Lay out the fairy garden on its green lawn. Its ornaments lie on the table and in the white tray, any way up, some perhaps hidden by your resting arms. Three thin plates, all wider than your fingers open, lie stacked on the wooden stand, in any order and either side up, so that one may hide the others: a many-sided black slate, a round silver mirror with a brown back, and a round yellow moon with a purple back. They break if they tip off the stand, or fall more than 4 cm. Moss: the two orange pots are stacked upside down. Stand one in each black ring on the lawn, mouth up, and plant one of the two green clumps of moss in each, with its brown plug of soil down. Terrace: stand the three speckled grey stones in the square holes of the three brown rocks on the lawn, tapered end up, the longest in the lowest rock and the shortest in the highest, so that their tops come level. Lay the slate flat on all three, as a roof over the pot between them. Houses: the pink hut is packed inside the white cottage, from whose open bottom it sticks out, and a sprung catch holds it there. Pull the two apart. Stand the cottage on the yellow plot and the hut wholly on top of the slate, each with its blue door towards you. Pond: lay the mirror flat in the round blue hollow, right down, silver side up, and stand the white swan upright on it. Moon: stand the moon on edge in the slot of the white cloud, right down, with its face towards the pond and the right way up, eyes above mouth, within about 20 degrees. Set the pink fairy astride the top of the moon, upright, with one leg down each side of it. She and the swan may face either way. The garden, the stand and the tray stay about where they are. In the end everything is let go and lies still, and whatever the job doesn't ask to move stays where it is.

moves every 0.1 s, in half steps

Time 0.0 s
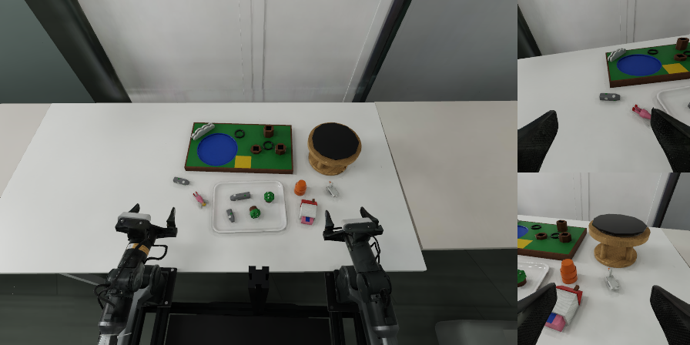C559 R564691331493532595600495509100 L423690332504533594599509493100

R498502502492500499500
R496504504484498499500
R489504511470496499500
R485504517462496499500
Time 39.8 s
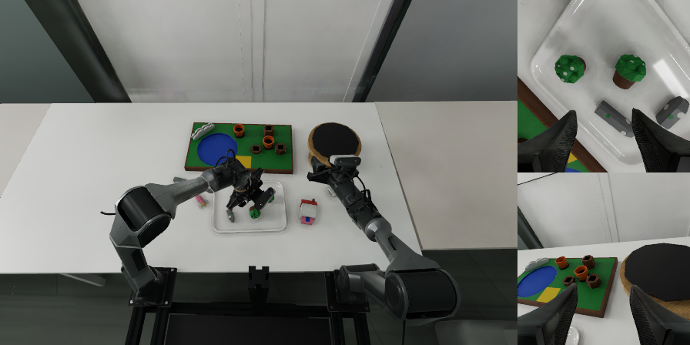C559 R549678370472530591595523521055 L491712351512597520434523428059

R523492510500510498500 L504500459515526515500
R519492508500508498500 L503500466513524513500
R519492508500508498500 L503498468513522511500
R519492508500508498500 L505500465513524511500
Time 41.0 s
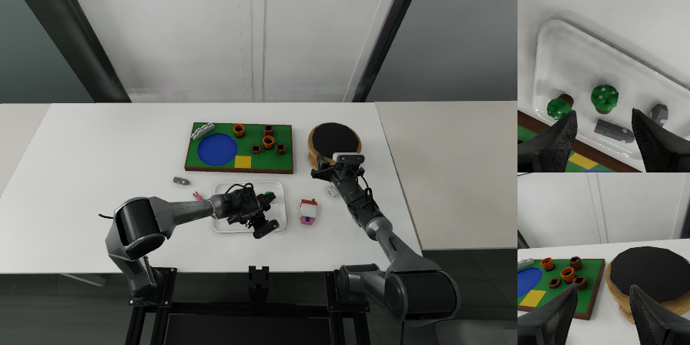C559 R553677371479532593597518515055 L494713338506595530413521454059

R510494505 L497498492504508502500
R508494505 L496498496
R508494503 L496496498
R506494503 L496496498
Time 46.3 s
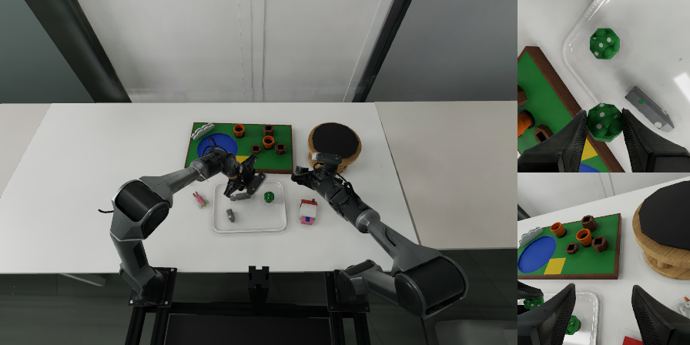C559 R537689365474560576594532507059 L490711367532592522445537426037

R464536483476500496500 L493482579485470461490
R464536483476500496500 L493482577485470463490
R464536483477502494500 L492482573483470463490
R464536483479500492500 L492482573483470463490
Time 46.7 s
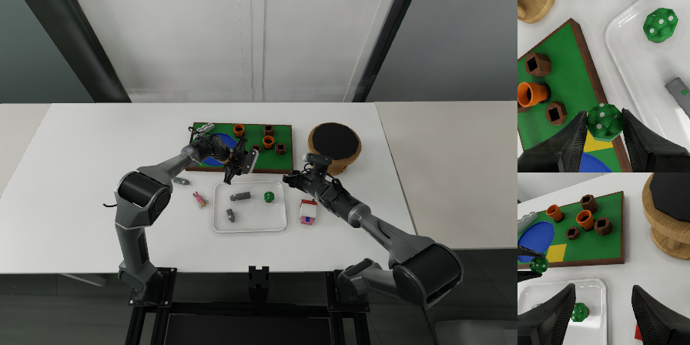C559 R531693363475569568595532501059 L489709381546586522468540414037

R464536483479502492500 L492482573483470461490
R466536483481502490500 L492482573483470461490
R466536483481502488500 L492480575483472461490
R466536483481502486500 L492480575483472461490
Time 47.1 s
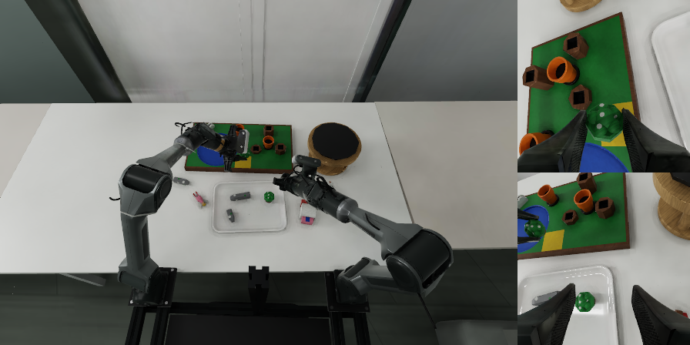C559 R525698360479577561596529496059 L487707394558577525492536407037

R466536483482502483500 L492478575483470461490
R466538481482504483500 L490478575483470461490
R466538481484506483500 L490476575481468462490
R468536483486506481500 L490476575480468460490
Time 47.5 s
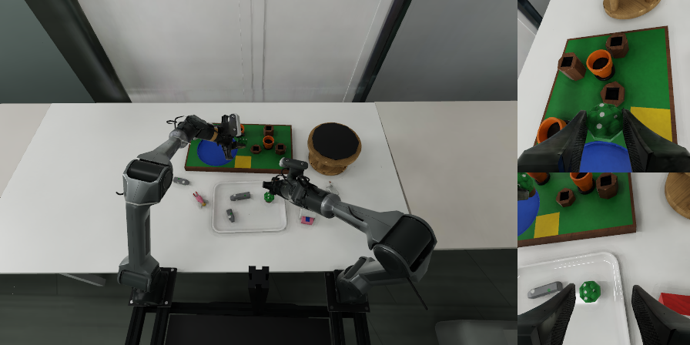C559 R519702357486583554597522491059 L485705408568567529515526405037

R468536483488506479500 L490476575480468460490
R471532484490506481500 L492476571483470461490
R481526488495504484500 L494480549487480471490
R485522489497504484500 L496482541488482475490
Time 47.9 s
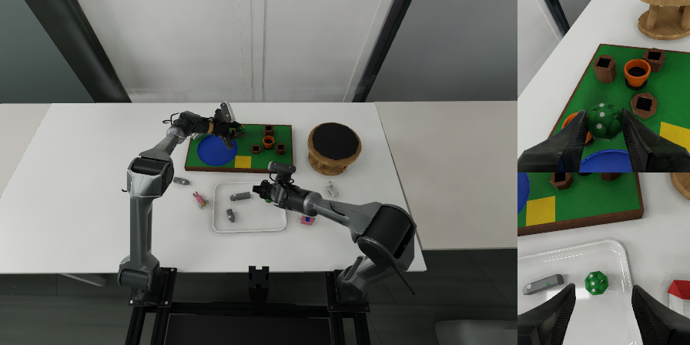C559 R513706355494587550598515486059 L483704419573558535534514407037

R487522489497504484500 L497482536490486479490
R487520489497502484500 L497482534490486479490
R489518491499502486500 L497484530492488481490
R495514494499500490500 L498486518495492486490
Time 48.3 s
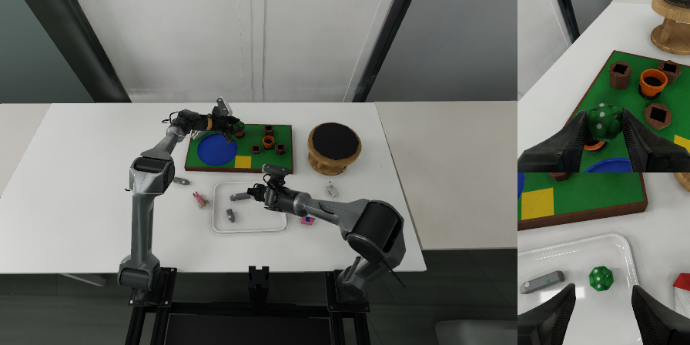C559 R510709354499588548598510484059 L482703424575553538541507409037

R495514494501500490500 L499492512495494490490
R494514495501500488500 L499494510495494490490
R494516495501502488500 L497496512495494490490
R491516493499502488500 L495498514495494490490
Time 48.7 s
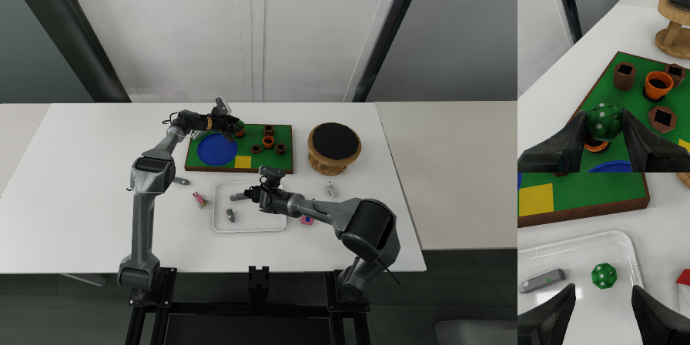C559 R508710353502588548598507482059 L482704426576552539544503410037

R493516493499502488500 L495498514495494490490
R495514494499502488500 L497496512495496492490
R500512496501500490500 L499492506497496492490
R504508498501500492500 L500488502499498494490
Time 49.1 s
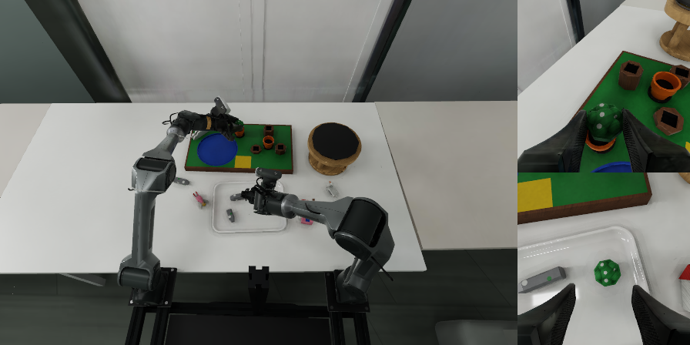C559 R507711352505588548598504481059 L481705428576551540546501411037

R504506498501498492500 L500488500
R506506499501498492500 L500490500
R504506500499498494500 L500490500
R504504500 L500490500
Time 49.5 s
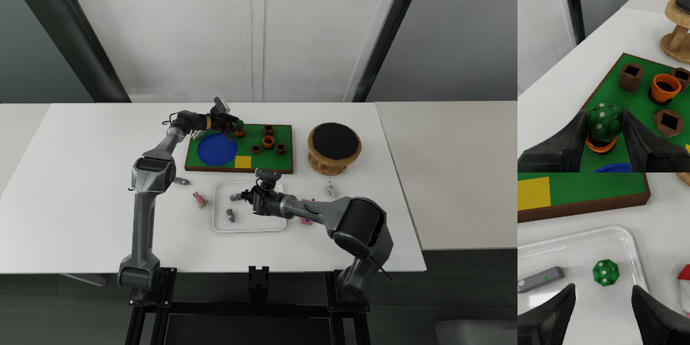C559 R507712352507587548598503481059 L481705428576550540547500412037

L500492498
L502494498
L502494498
L502494498
L500494500
L500496500
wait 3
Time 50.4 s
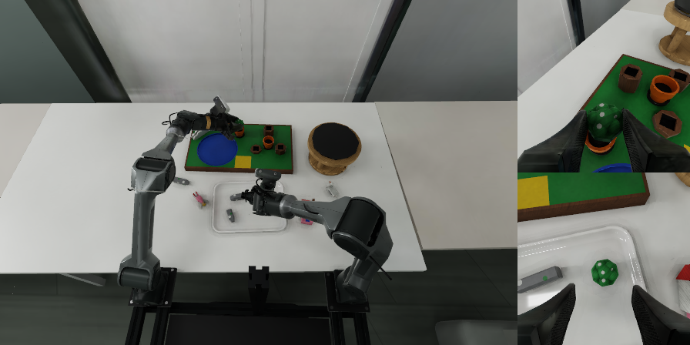C559 R507712352508588548598502481059 L481704428577550540547499412037

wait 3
L498502504
L499506506
L497508508
L497514508
L499522506
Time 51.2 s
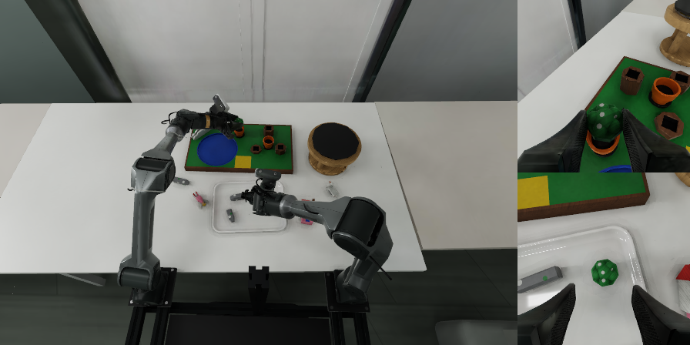C559 R507712352508588548598502481059 L481703429577549541547500412037

L499528506
L498530504496500500490
L498528504
L500528504
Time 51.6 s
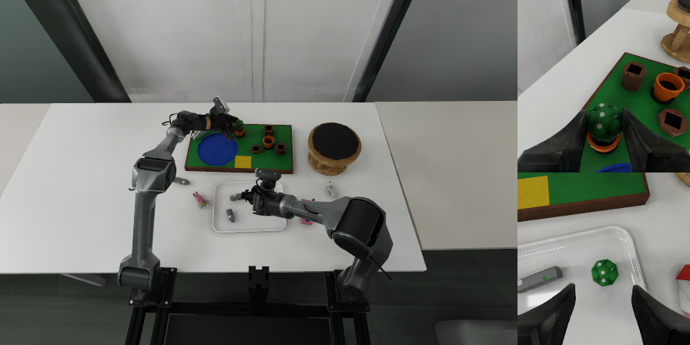C559 R507712352508588548598502481059 L481706429577550540547499412037

L500526504496500500490
L500522504
L500518502
L500516500
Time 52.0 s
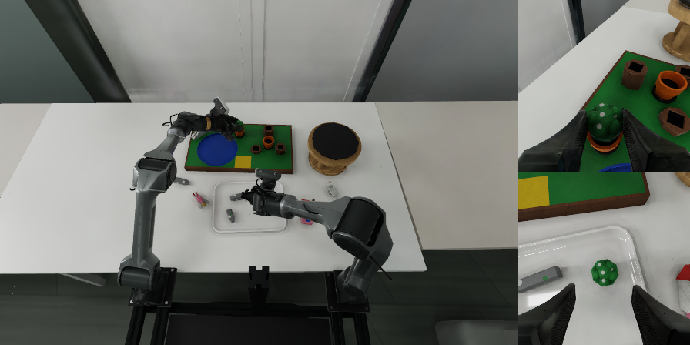C559 R507712352508588548598502481059 L481707429577550540547499412037

L500514500
L500516500
L500516500
L500512500
L500508500
hold
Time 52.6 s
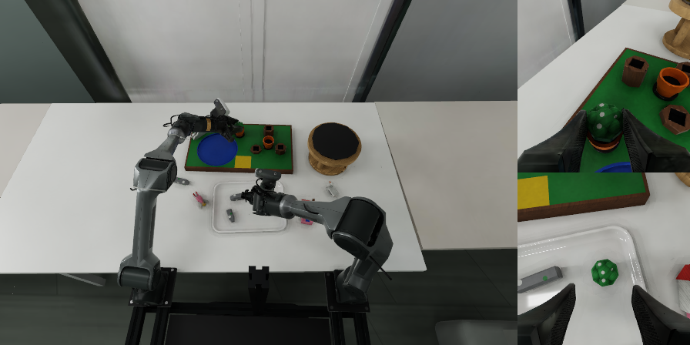C559 R507712352508588548598502481059 L480709429577550540547498412037

hold
hold
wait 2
R503522514502500498500 L500502500500500500514
R506542528 L500500500500500500514
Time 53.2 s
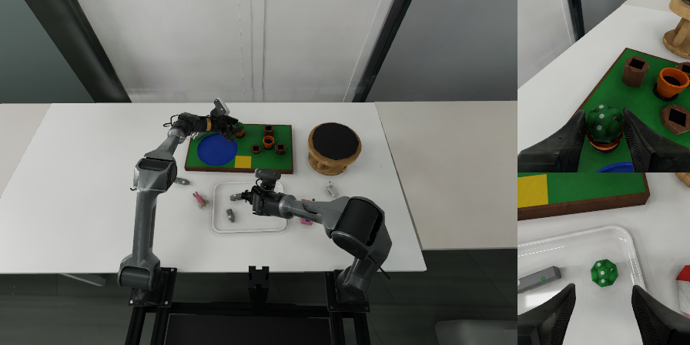C559 R508713352508587548598501481059 L480709429577550540547498412040

R505554534 L498500500500500500510
R507554536 L498500498
R508538523
R509524513 L488492495
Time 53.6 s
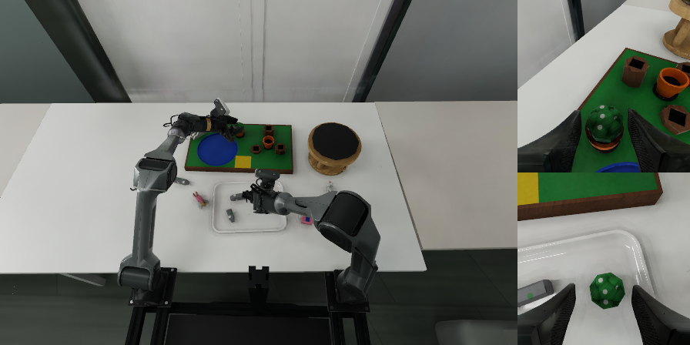C559 R508721358508587549598501482059 L480709429577550540547498412049

R507516507 L477486490
R506512503 L479486490
R506510501 L479478490
R506506501 L483476489
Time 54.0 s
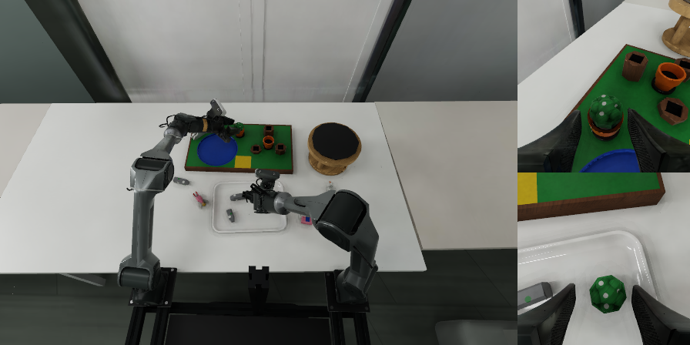C559 R508721358508587549598501482059 L477709428576551539547497412049

R508506501 L485476489
R508506501 L485478489
R506506501 L485478491
R506506499 L487478491
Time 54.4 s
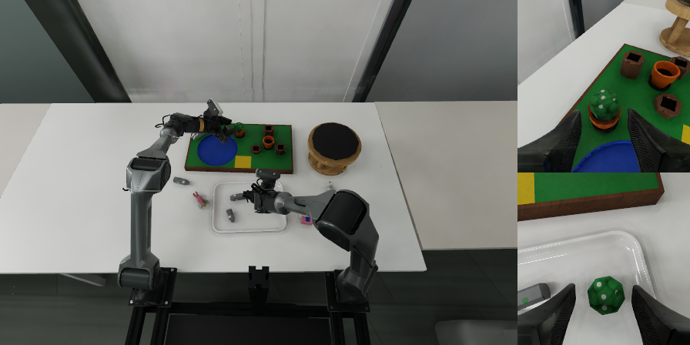C559 R508722358508587548598501482059 L474707426576551539547497412049

R504504500 L487478491
L491480493
L495484494
L498486496
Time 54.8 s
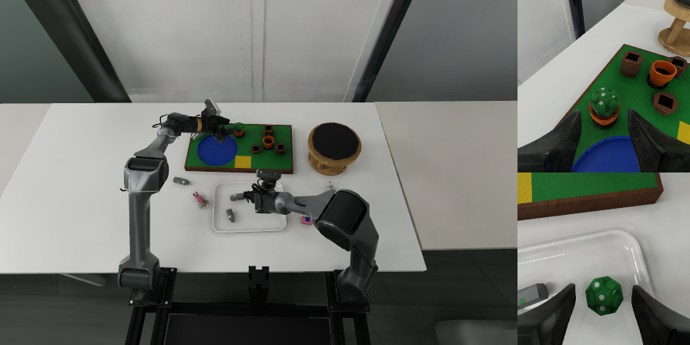C559 R509722358508587548598501481059 L473706426576551539547497412049

L500486498
L500486498
L500486498
L500488500
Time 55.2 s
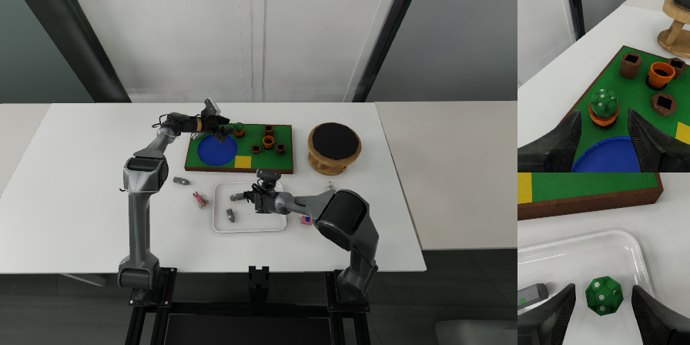C559 R509722358508587548598501481059 L473705425577551539547498412049

L500494500
hold
hold
hold
R500500500500500498463
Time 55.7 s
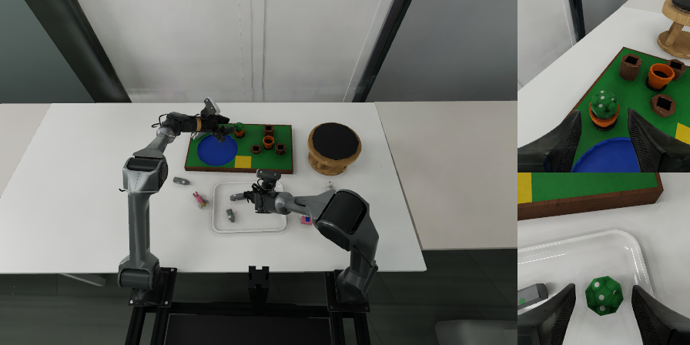C559 R509722358508587548598501481052 L473704425577550540547498412049

R500500500500500498463
R500500500500500500477
R498498500500500500486
R498498500500500500486
R498498500500500500486
R498496500 L499502490492498501500
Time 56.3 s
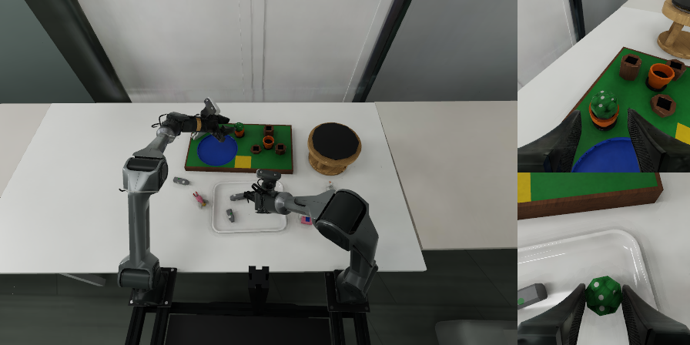C559 R509723358509587548598501481037 L473704425577550540547498412049

R500494500 L500502480484496501500
R498484500502500502490 L501504464470490501500
R498474500 L504506451462488501500
R500460504 L505506441456486504500
